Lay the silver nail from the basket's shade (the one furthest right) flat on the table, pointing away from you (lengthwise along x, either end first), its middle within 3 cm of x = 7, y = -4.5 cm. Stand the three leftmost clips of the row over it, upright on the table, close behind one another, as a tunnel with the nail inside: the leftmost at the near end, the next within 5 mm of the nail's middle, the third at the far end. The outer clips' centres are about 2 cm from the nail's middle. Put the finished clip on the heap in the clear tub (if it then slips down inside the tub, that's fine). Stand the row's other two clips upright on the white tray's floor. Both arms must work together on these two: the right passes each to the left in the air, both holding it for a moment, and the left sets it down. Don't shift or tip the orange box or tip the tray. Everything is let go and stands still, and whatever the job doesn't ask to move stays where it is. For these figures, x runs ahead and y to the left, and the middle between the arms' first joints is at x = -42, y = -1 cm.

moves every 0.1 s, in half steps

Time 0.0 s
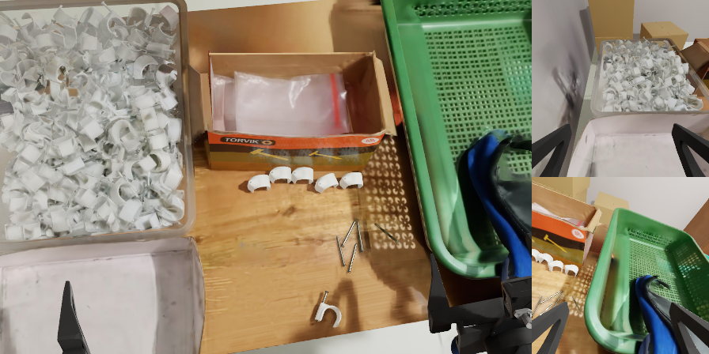C571 R573643278493535593594470518099e604650165 L453642265489536593599503511099e456653148

R496502500498502500500e496502502
R482510496492508501500e485504509 L502504498
R461516490485514505500e472508517 L502504498
R427516482481514510500e455512528 L502502498
R406514472478518514500e442516532 L502502498
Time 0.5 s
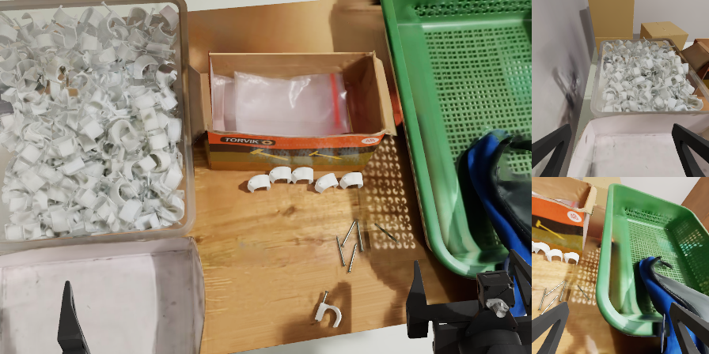C571 R568648275507548587596474507099e599652168 L453642265489536593599503511099e456653148

R395508461476518518500e436514536 L502502498
R382504452476516522500e432512537
R385492446479514524500e432508535
R385486442481508526500e436506534
R399480445485506525500e445502528
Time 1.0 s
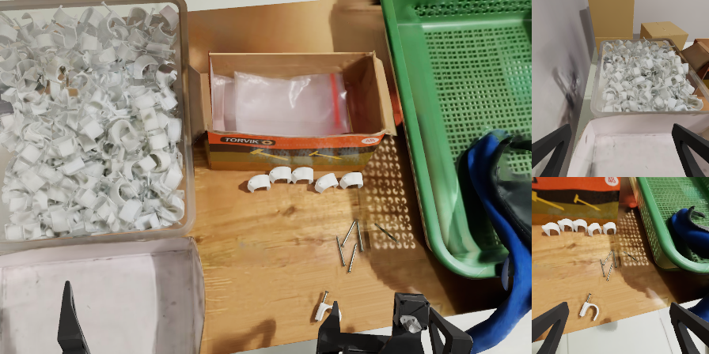C571 R545651261511568572599491493099e586654176 L453642265489536593599503511099e456653148

R416476457492504521500e455500524
R444478474497500514500e468500517
R471484491501498508500e485500509
R490488501
R492488501
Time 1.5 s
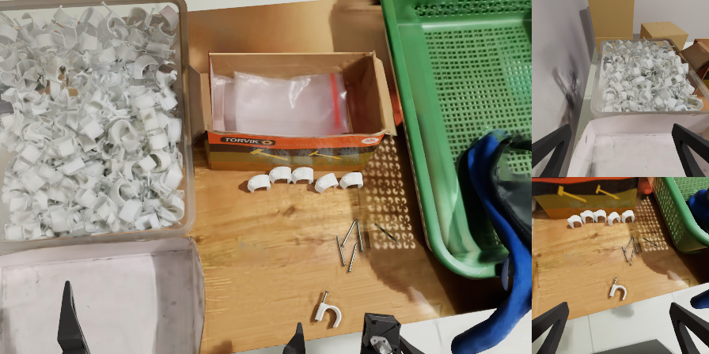C571 R537650256507572569600498491099e581654178 L453642265489536593599503511099e456653148

R494488501
R492488501
R494488501
R494490501
R496494502
R496498500
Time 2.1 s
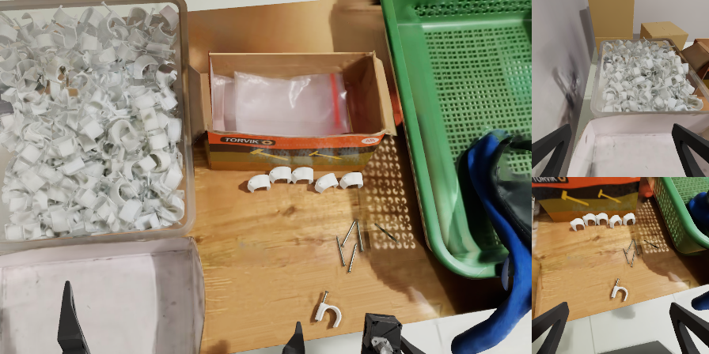C571 R536648256506571570600499492099e580654178 L453642265489536593599503511099e456653148

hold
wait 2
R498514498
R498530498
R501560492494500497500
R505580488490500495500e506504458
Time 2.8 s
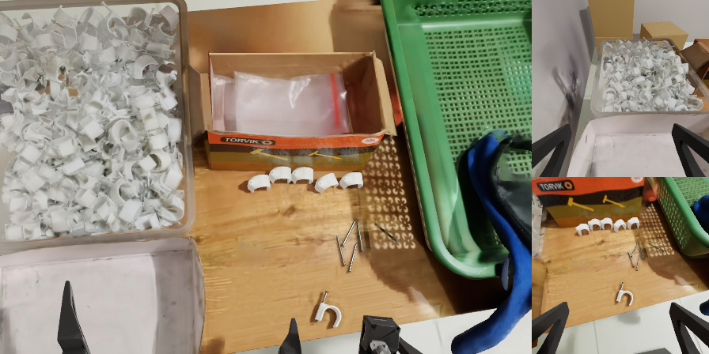C571 R535650257504568573600503493099e580654177 L453642265489536593599503511099e455653148

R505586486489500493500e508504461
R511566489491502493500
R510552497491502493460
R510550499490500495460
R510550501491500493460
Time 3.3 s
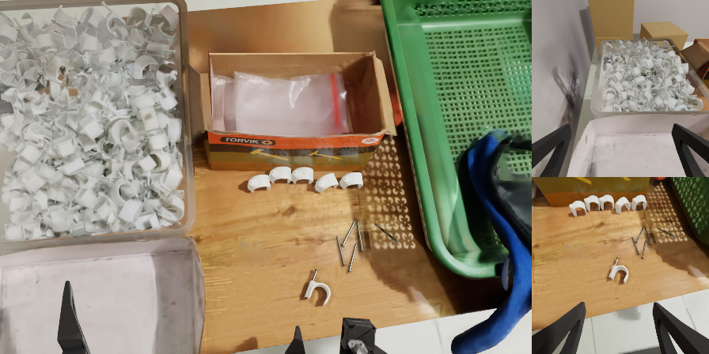C571 R534660256504571570600501494058e581655173 L453642265489536593599503511099e455653148

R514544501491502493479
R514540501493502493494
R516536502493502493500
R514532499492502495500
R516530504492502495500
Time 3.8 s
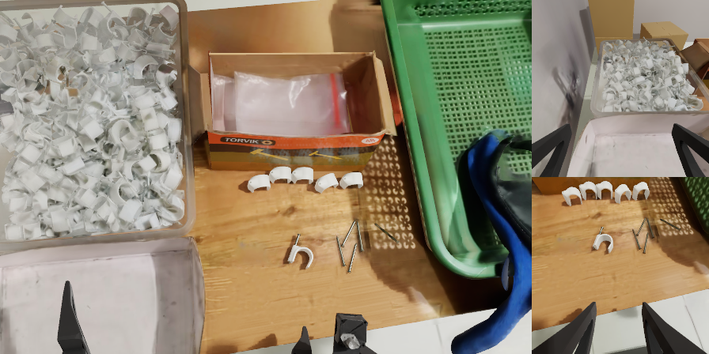C571 R534665256504573568600499494045e581655173 L453642265489536593599503511099e455653148

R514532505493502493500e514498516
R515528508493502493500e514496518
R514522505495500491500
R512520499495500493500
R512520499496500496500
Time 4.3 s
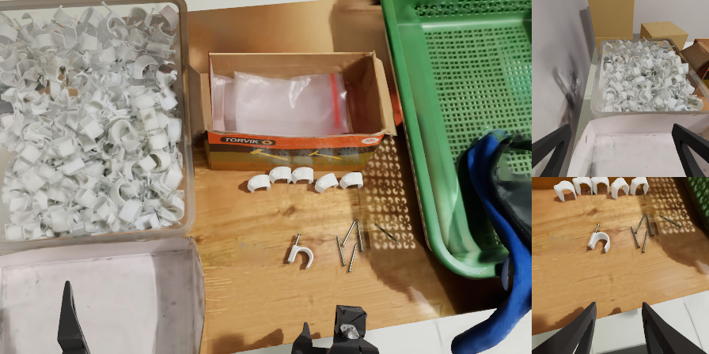C571 R534667258506575566600499493045e582654175 L453642265489536593599503511099e455653148

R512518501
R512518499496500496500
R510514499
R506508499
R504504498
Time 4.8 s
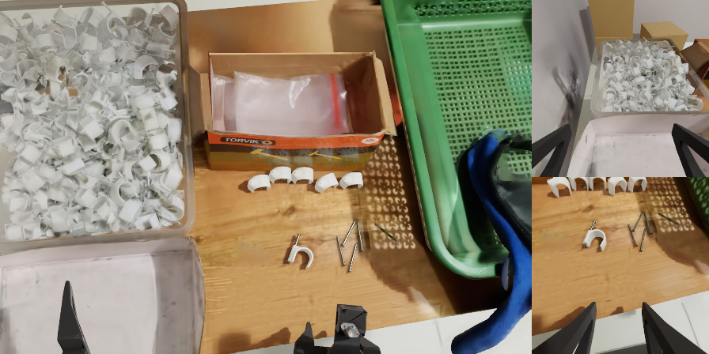C571 R536668258507575566600497493045e582654176 L453642265489536593599503511099e455653148

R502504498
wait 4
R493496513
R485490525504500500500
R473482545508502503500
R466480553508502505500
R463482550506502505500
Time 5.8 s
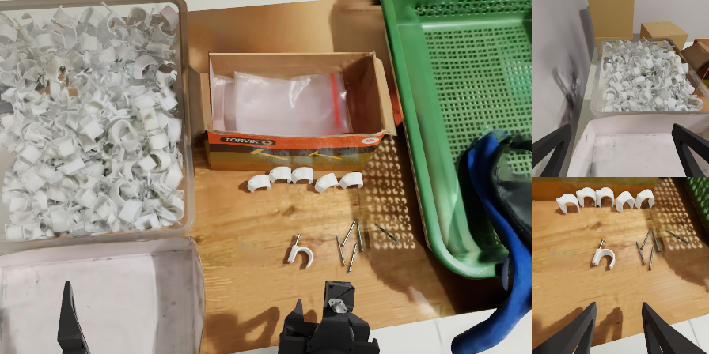C571 R532667265507573568600497493045e580654182 L453642265489536593599503511099e455653148

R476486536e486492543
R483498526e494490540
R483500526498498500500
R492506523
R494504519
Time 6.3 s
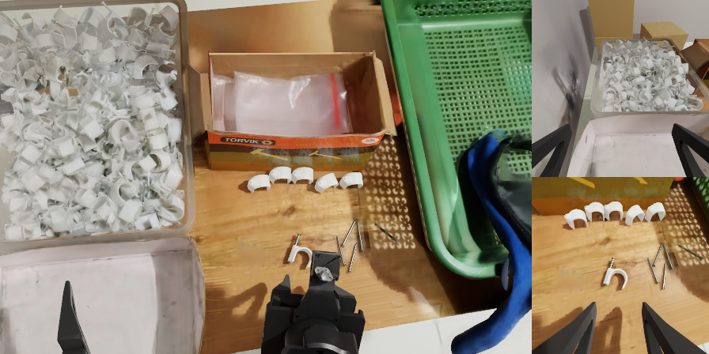C571 R529667272507574567600497492045e577652190 L453642265489536593599503511099e455653148

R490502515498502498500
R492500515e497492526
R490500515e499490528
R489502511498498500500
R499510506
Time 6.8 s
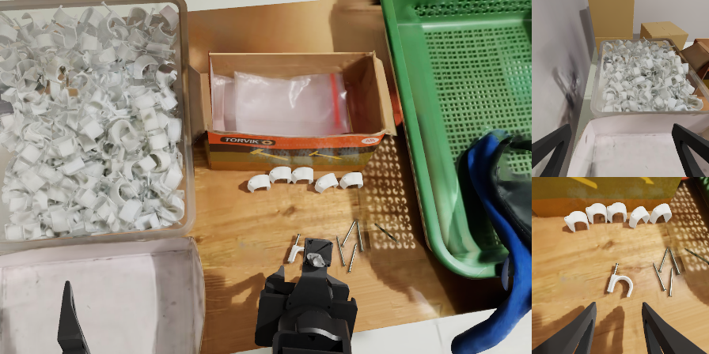C571 R528669274508575566600497492045e577651194 L453642265489536593599503511099e455653148

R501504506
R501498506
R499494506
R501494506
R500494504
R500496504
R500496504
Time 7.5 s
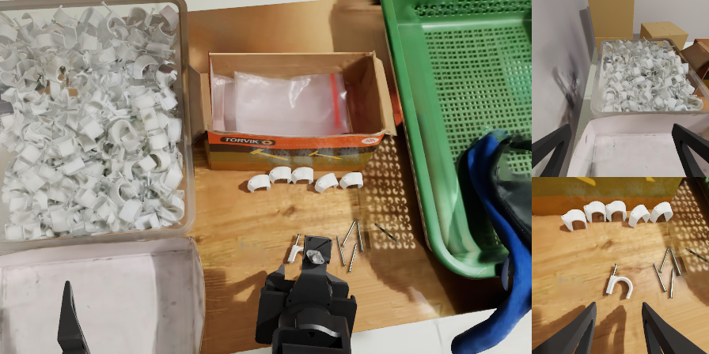C571 R528669275508575565600496492045e577650194 L453642265489536593599503511099e455653148

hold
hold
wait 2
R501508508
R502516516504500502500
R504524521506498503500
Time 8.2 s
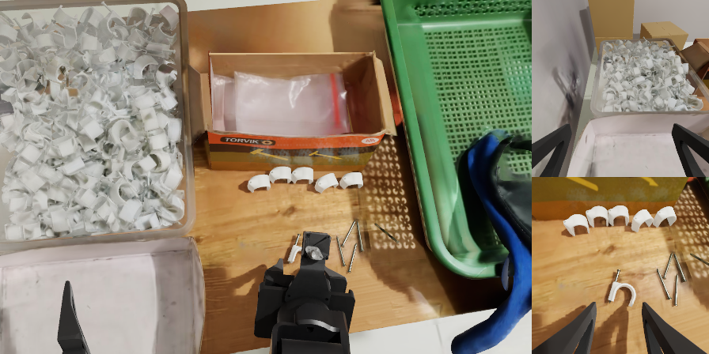C571 R528670277507573568600498492045e577650195 L453642265489536593599503511099e455653148

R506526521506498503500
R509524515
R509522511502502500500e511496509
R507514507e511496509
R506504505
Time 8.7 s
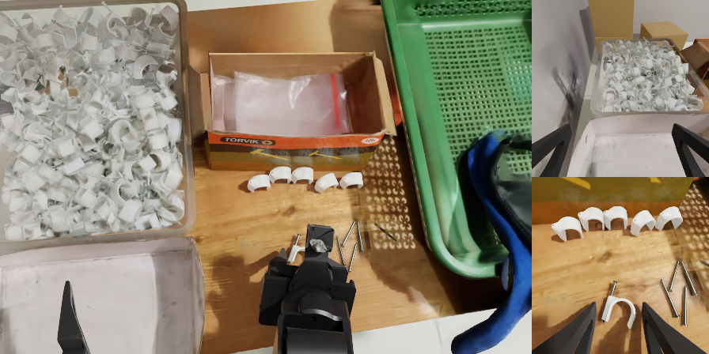C571 R529674281506571570600499492045e578650196 L453642265489536593599503511099e455653148

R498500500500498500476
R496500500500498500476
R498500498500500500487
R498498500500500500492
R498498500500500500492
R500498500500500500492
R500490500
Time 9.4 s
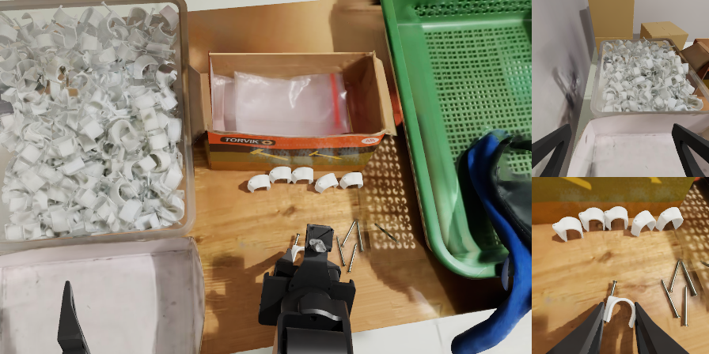C571 R529674281506572569600499493029e578650196 L453642265489536593599503511099e455653148

R500478500
R494454503502496500490
R487436505504492502490
R464424514508480503490
R448428517506468503490
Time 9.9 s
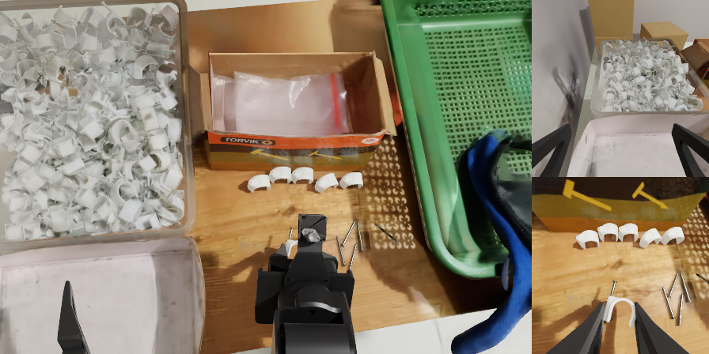C571 R524666282500573568600498503029e579647201 L453642265489536593599503511099e455653148

R440436516504464502490e515474552
R442438518504464502490
R440442520504462502490
R438448520504466504490
R458462516504478502490
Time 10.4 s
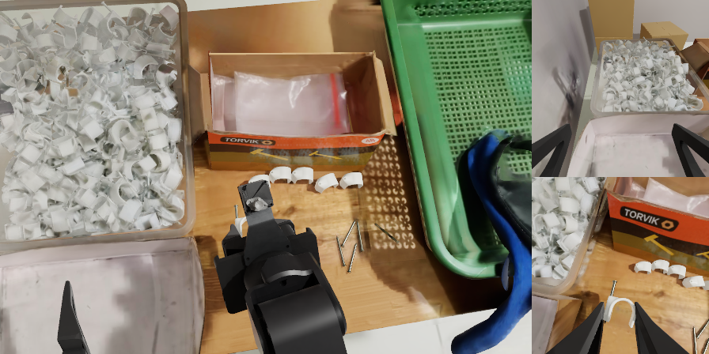C571 R509654286477572565594500533029e580641214 L453642265489536593599503511099e455653148

R456470520502480500490
R442474520500474500490
R441474528502476500490
R433476527500478500490
R427484523498478500490
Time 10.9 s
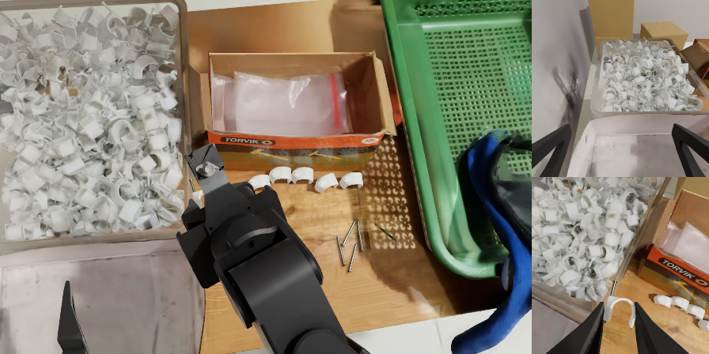C571 R496648292464572560585499552029e577634223 L453642265489536593599503511099e455653148

R425484524498478500490
R427488527498482500490
R427494527498484500490
R425498520498486500490e452454539
R453502511498492500490e469466529
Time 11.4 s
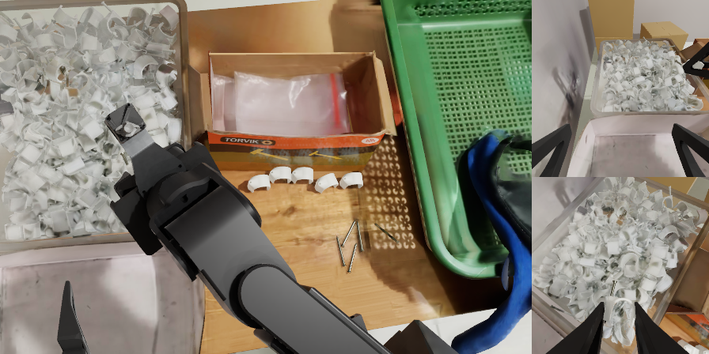C571 R480644298455571554576500565029e567625232 L453642265489536593599503511099e455653148

R461512512498492496490
R459520510496492500490
R455522509496494500490
R470508503
R486516497
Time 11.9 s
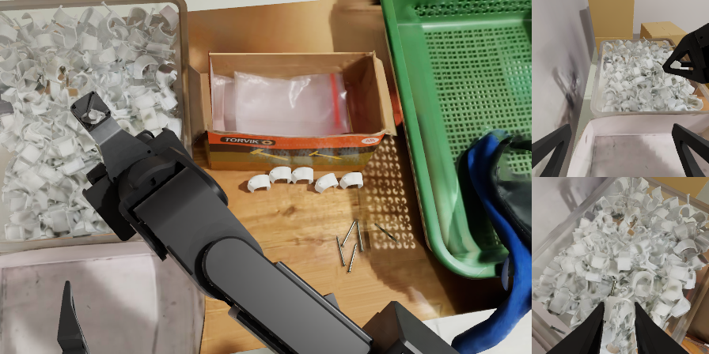C571 R473647302453572551573499568029e561620235 L453642265489536593599503511099e455653148

R492524495e499492506
R493528493e499490508
R498522498
R506518505
R506516505
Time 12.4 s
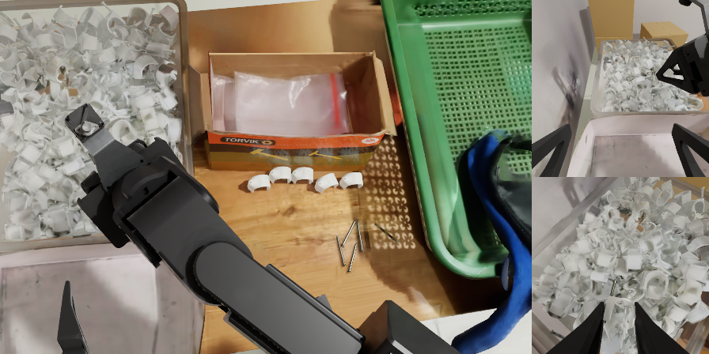C571 R471652300452572550573500569029e561619236 L453642265489536593599503511099e455653148

R504516502
R502518500
R500518498
R498514496e503492506
R497508494e503492506
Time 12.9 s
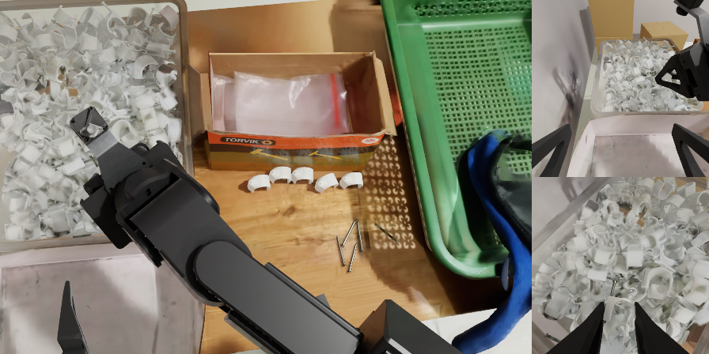C571 R470654300452572550572501569029e561619236 L453642265489536593599503511099e455653148

R504502500
R508500505
R506498505
hold
hold
hold
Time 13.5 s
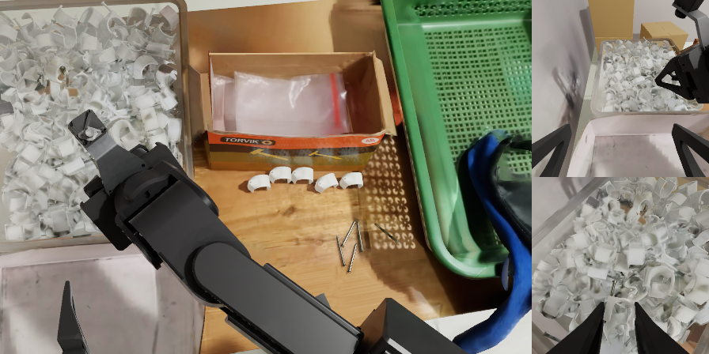C571 R471655300452572550572500569029e561618237 L453642265489536593599503511099e455653148

R500498500500500500517
R500498500500500500517
R500498500500500500513
hold
hold
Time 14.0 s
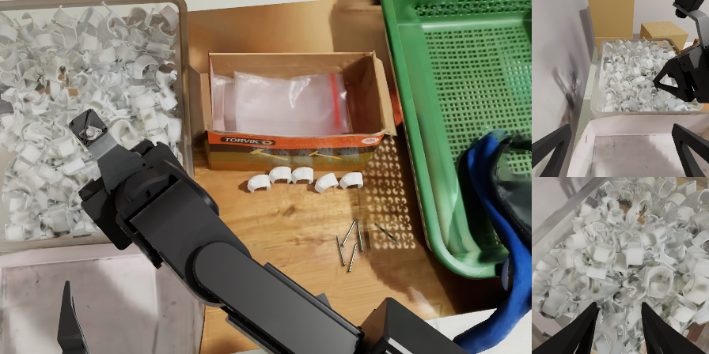C571 R471655300452572550572500569044e561618237 L453642265489536593599503511099e455653148

hold
hold
R502492498
R504484496
R509466491
